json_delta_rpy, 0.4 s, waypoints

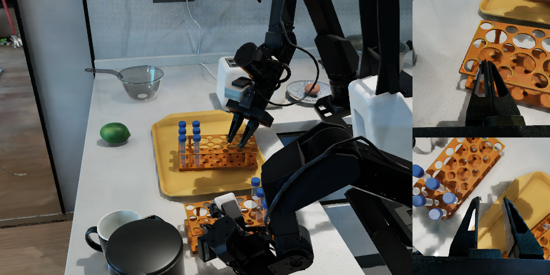R 345 -41 174, 48 47 -74, 70 -71 0, 25. L 430 120 67, 38 -88 -30, -92 -39 -4, 0. Camera 491 745 658, -8 -85 -51, -100 10 0

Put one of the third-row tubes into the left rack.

{"right": {"position": {"x": 78.0, "y": -137.9, "z": -22.1}, "rotation": {"roll": -0.4, "pitch": 0.0, "yaw": -6.7}, "grip": 0.24}, "left": {"position": {"x": -6.7, "y": 3.1, "z": -14.6}, "rotation": {"roll": 0.8, "pitch": 2.8, "yaw": 0.5}}}
